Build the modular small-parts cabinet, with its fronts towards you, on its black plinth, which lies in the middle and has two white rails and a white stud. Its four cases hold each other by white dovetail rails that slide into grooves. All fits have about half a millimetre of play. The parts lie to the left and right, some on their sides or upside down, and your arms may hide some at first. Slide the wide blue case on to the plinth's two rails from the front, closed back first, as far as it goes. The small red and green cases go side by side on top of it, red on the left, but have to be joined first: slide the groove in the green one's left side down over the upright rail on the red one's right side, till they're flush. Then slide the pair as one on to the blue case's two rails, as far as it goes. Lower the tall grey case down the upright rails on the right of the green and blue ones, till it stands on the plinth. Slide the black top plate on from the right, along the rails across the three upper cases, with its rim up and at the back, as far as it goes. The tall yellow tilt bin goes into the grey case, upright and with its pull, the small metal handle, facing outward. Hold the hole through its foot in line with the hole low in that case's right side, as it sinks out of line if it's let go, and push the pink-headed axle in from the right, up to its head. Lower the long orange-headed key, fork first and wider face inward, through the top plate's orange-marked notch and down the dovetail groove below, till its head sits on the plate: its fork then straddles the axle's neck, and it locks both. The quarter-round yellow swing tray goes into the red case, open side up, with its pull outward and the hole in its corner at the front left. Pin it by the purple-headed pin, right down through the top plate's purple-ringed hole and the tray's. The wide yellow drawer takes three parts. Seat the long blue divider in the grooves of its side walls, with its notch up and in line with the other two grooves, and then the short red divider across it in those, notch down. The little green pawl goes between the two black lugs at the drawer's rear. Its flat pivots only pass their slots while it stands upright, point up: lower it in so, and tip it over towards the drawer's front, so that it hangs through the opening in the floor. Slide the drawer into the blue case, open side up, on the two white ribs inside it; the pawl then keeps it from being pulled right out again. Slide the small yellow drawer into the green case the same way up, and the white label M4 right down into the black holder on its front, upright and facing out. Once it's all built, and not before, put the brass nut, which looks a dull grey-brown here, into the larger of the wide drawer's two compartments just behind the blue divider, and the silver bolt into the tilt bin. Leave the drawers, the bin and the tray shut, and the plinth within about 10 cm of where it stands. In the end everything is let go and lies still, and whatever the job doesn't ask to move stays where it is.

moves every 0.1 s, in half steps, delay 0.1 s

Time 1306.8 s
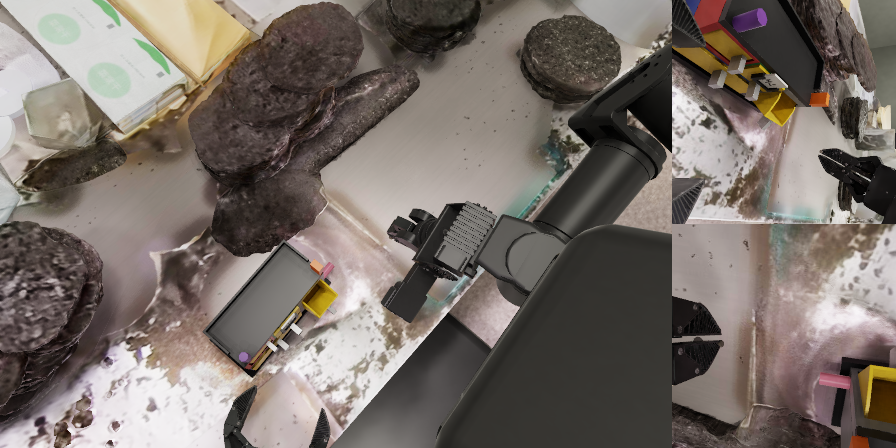C572 R524711314477592532420464548006e602630326 L485713253528543586595500469109e440615181

R475492468e491534469
R478496468499504504495
R468488458500506508495
R455486443499504510495
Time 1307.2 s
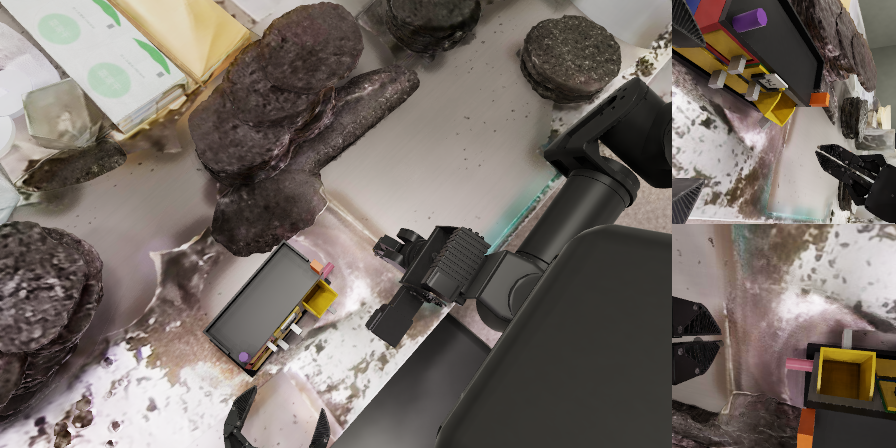C572 R517708305473591532423460550006e596637320 L485713253528543586595500469109e440615181

R475494468
R477494469499504504495
R467486460500504508495e498536442
R457486444497504511495e490542432
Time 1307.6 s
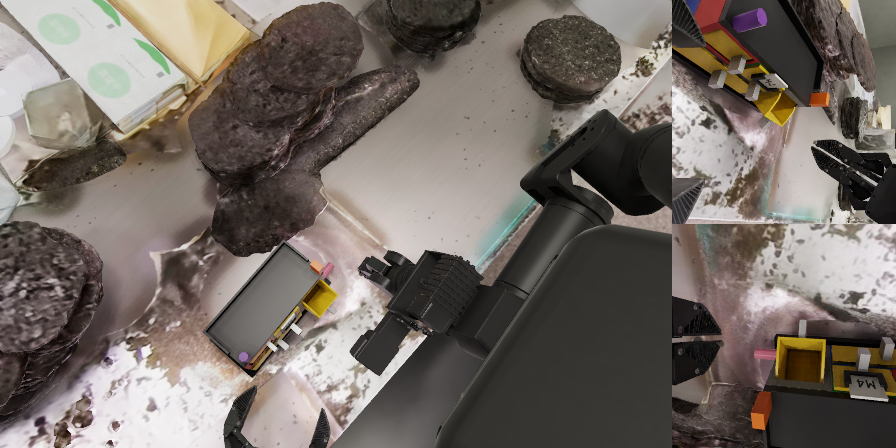C572 R510705297468589533426455551006e591644312 L485713253528543586595500469109e440615181

R482498466496506504495
R478494471499504504495
R473492468500504506495
R470492462499504507495
